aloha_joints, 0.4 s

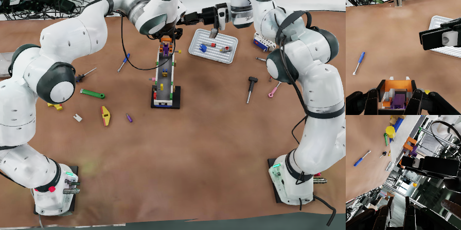R joints 30 40 -15 -86 101 100 115, 641 -47 306, -8 99 -13, -51 7 86, 26. L joints -37 33 -13 -78 22 120 -50, 565 11 273, 28 0 -96, -8 -100 -3, 52. Camera -271 20 1221, 43 -2 -90, -4 -100 0
[-0.650, 0.575, -0.220, -1.366, 0.378, 2.088, -0.876, 0.59, 0.521, 0.705, -0.262, -1.508, 1.756, 1.746, 2.000, 0.29]

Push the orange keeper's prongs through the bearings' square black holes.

[-0.648, 0.563, -0.221, -1.387, 0.378, 2.104, -0.878, 0.14, 0.521, 0.705, -0.262, -1.508, 1.756, 1.746, 2.000, 0.30]
